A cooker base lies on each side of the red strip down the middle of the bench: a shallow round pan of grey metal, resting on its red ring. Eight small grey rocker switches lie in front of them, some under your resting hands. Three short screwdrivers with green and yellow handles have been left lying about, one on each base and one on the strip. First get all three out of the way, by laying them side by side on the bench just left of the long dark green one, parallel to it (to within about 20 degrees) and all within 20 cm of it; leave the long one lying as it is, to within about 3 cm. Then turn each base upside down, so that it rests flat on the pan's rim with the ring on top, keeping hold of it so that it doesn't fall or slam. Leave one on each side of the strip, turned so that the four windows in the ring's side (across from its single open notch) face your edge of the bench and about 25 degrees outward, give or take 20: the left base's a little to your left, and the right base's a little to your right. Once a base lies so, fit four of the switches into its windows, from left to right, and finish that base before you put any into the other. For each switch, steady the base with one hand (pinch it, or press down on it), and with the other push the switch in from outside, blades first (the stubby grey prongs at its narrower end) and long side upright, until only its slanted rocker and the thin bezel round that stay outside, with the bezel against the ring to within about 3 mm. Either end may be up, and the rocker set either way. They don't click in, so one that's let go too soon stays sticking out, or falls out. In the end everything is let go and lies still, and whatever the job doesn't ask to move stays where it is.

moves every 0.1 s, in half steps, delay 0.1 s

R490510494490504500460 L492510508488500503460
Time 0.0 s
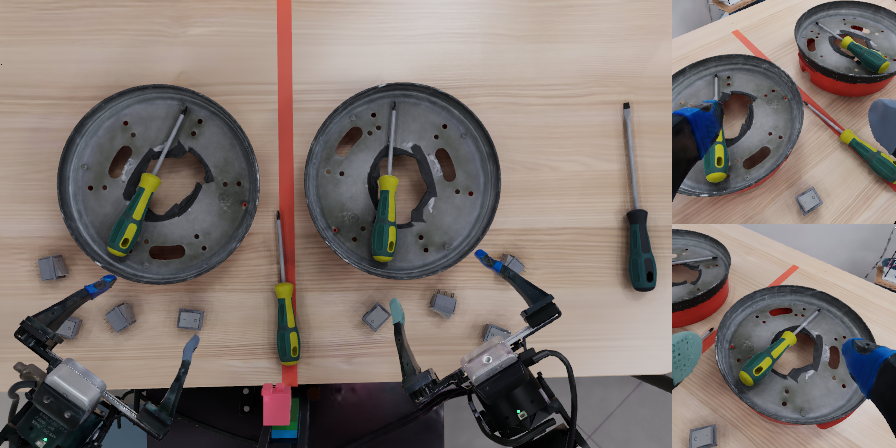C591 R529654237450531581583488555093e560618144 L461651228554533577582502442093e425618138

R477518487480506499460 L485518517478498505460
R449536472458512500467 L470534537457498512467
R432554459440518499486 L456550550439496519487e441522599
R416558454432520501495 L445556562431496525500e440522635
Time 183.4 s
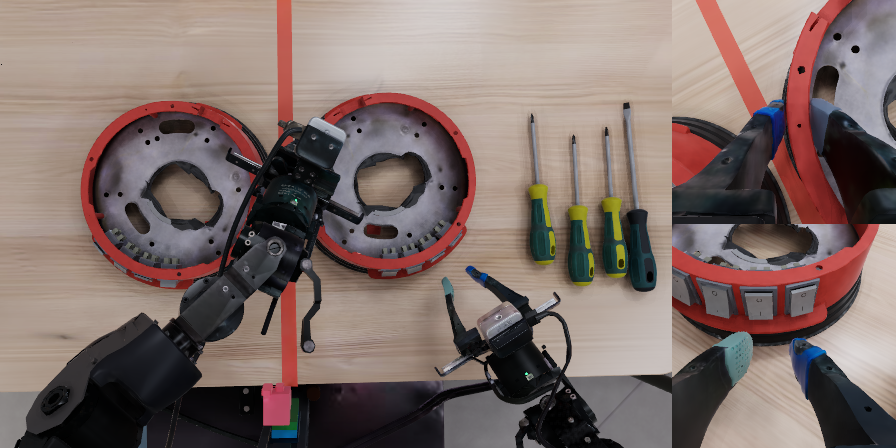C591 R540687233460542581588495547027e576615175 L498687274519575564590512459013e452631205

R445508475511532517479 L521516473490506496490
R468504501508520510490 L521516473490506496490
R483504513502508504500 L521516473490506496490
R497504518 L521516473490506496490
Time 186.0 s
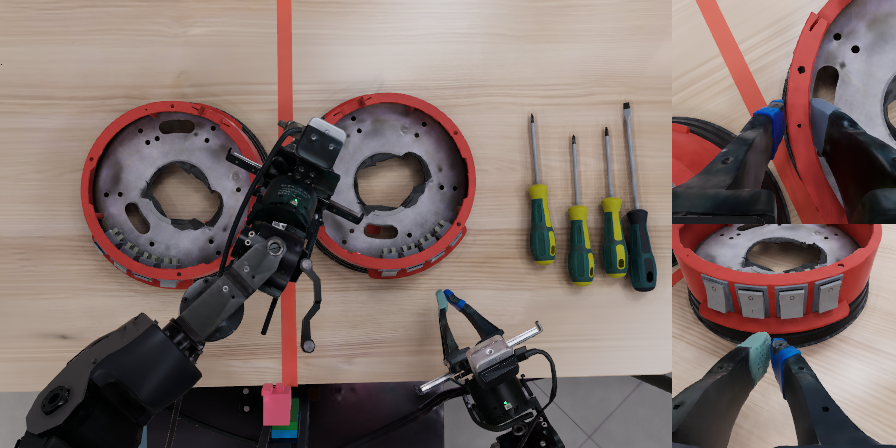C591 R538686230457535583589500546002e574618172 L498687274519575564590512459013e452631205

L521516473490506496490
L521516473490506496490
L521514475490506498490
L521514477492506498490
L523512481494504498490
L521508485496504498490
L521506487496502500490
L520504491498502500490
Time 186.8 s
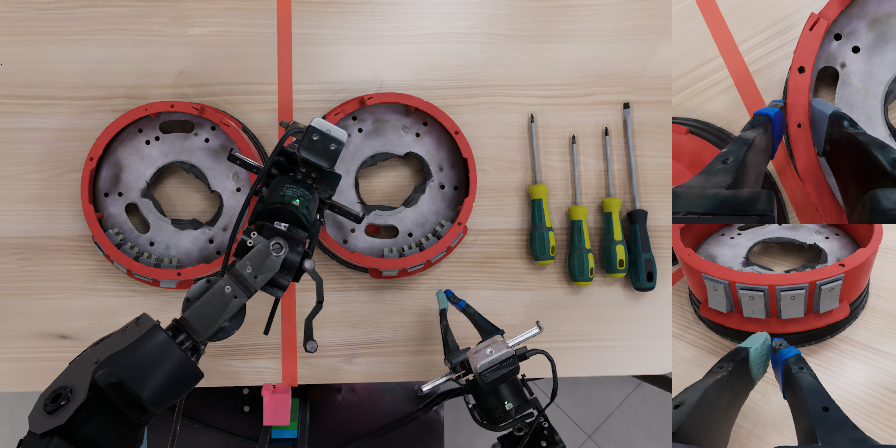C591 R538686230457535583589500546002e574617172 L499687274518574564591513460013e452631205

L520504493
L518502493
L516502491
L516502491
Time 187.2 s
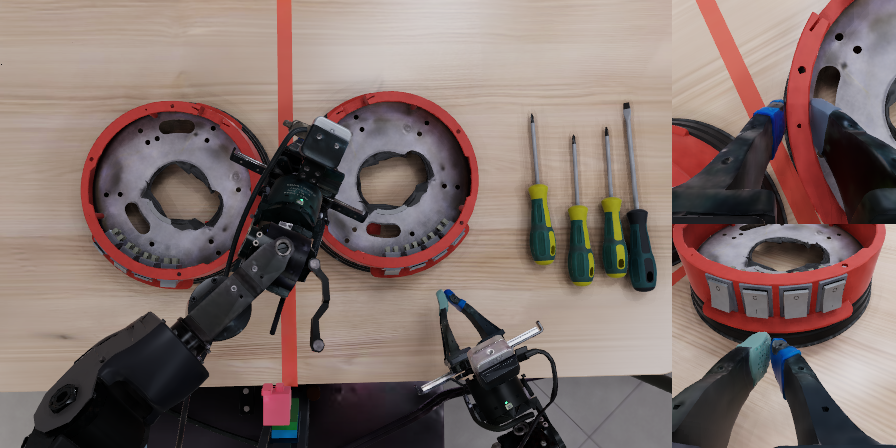C591 R538686230457535583589500546002e574617172 L499687274517574565591514460013e453630205

L516502491
L516502491
L518502491
L518502491
L516502491
L516504491
L514502491
L512502493498502498490
L510500494
L506498496500502498490
L504496498500502500522
L504494498500502500522
L506482500502502498518
L518464507506502494500
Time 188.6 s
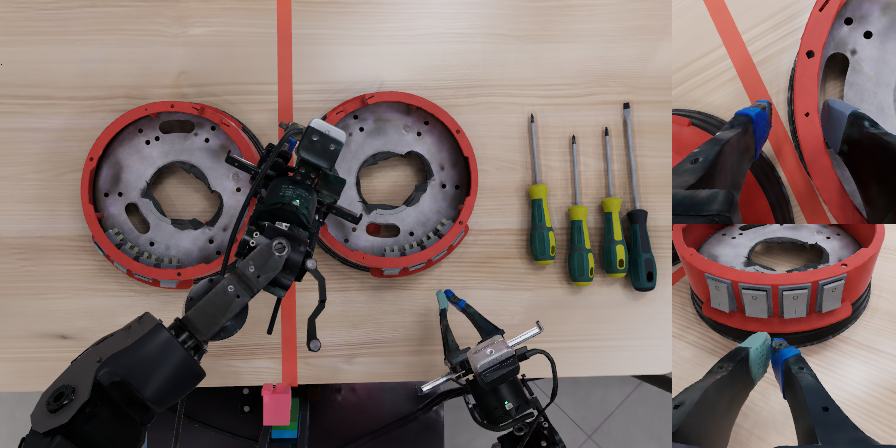C591 R538686230457535583589500546002e574617172 L496688273514577563591516461033e451630205

L522438505506504494500
L520418503506504494500
L506406496508504494500
L497402486510506492500
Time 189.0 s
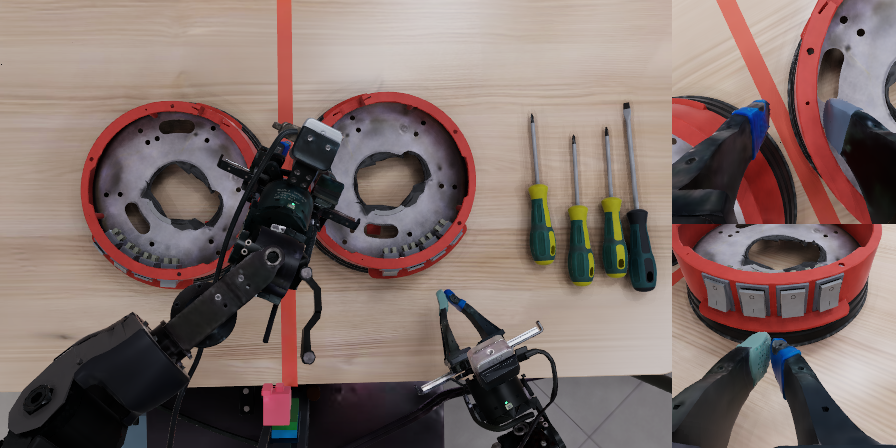C591 R538686230457535583589500546002e574617172 L495679271513578561591515462034e446629205

L495426480508506492500
L501444482508506494500
L510464492508506494500e491506488
L516476501508506494500e502510490
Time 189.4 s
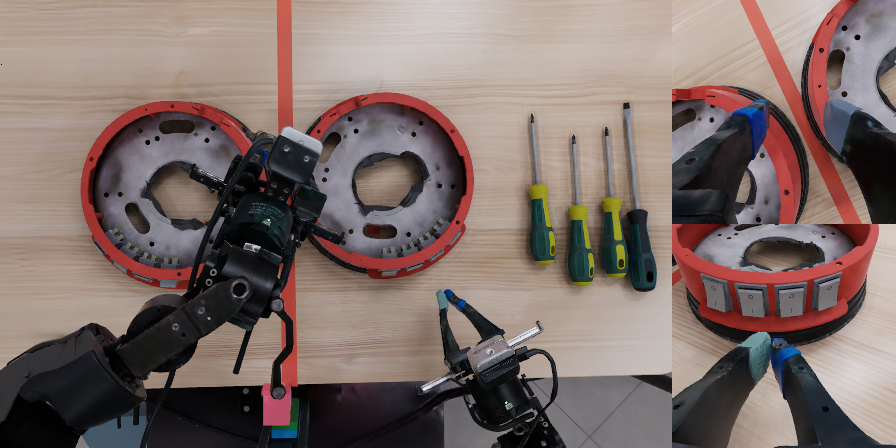C591 R538686230457535583589500546002e574617172 L490671267514576563591516461034e439628204

L520484501504504494500
L522482503504504494500
L522480505506504494500
L524478505506506494500
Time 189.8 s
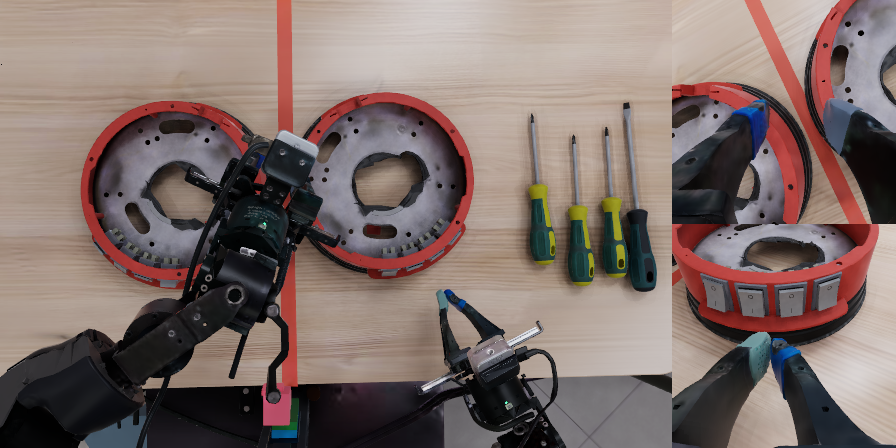C591 R538686230457535583589500546002e574617172 L490671267514577562591515461034e438629203

L518484503504504496500
L510492502
L504494504
L502496504
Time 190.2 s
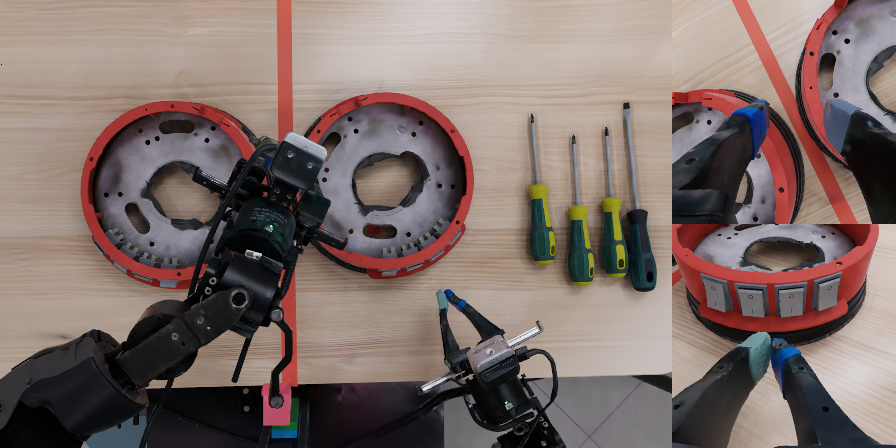C591 R538686230457535583589500546002e574617172 L492669267516576563591514460034e439629203

hold
hold
hold
hold
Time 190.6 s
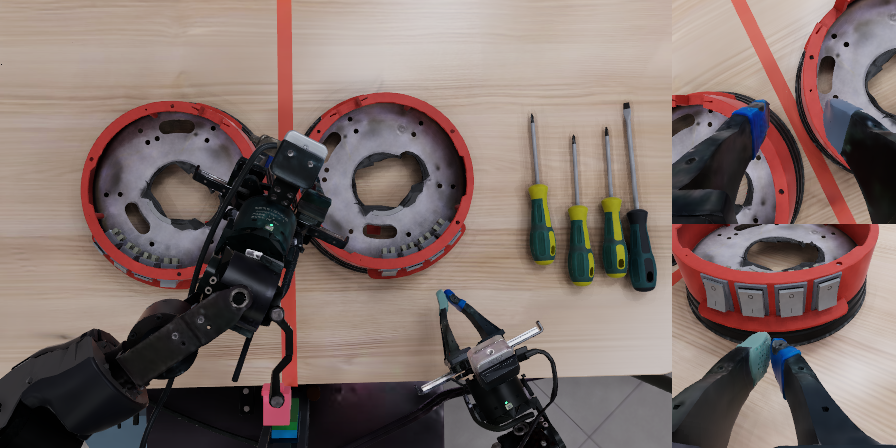C591 R538686230457535583589500546002e574617172 L493669267516576563591514460034e439629203

hold
hold
hold
hold
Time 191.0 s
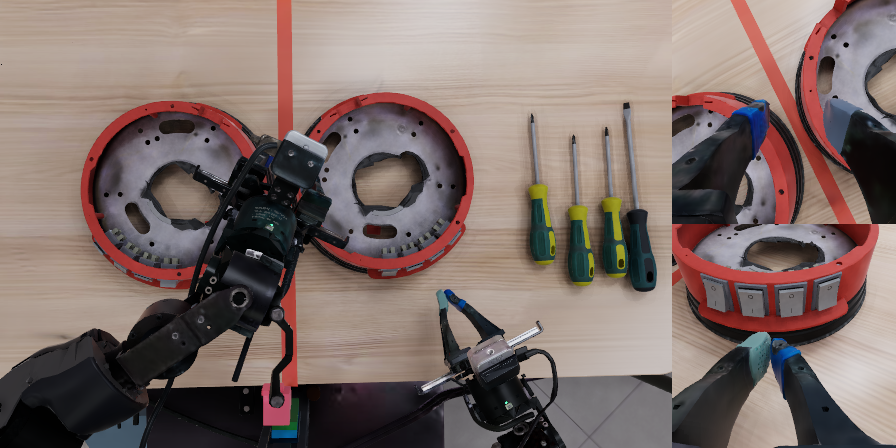C591 R538686230457535583589500546002e574617172 L493669267517576563591514460034e439629203

hold
hold
hold
hold
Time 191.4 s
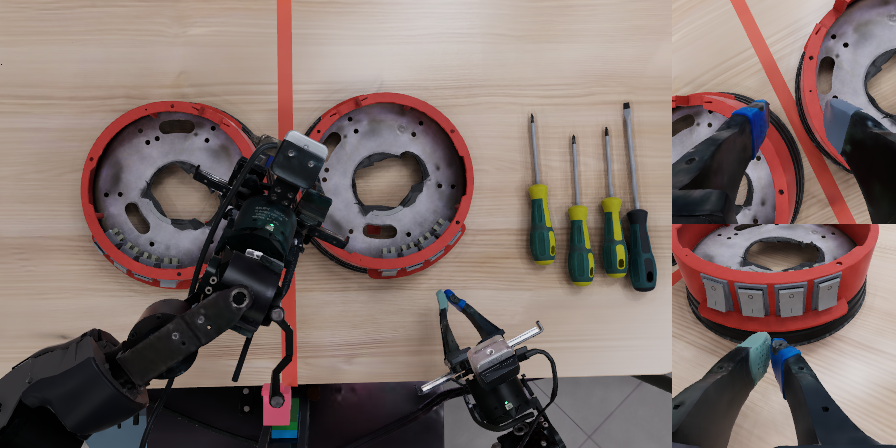C591 R538686230457535583589500546002e574617172 L493669267517576563591514460034e439629203

hold
hold
hold
hold
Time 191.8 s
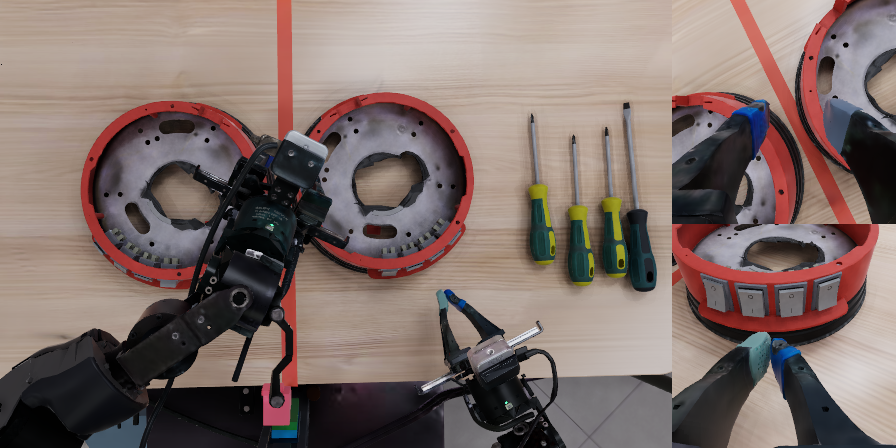C591 R538686230457535583589500546002e574617172 L493669267517576563591514460034e439629203

done
